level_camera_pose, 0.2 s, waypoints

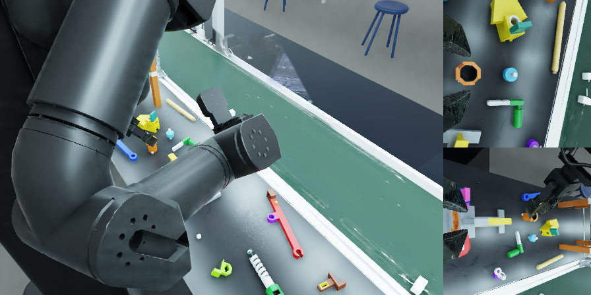R -54 560 590, -41 71 57, 81 0 58, 26. L -231 668 796, 35 84 42, 76 0 -65, 50. Camera 717, 0 66 75, 100 0 0
R487640398459571557581500558026 L442667449535584542576500435050

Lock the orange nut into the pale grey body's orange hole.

R487640398459571557581500558025 L443667449535584542577500436046
